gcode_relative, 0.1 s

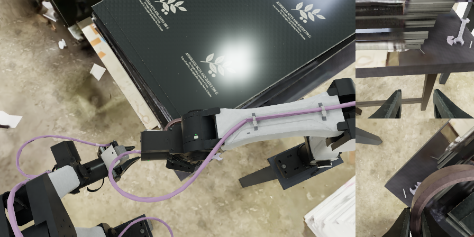R 145 54 141, 15 10 -98, 83 -55 8, 9. L 208 172 45, 11 -91 -40, -99 -12 1, 30. Camera 25 106 814, 29 -12 -95, -39 -92 0

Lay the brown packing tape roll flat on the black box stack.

T1 G91 G1 X0.3 Y0.3 Z0.6 A0.1 B0.0 C0.0 S0.0
T2 G91 G1 X0.0 Y0.0 Z0.0 A0.0 B0.0 C0.0 S29.7
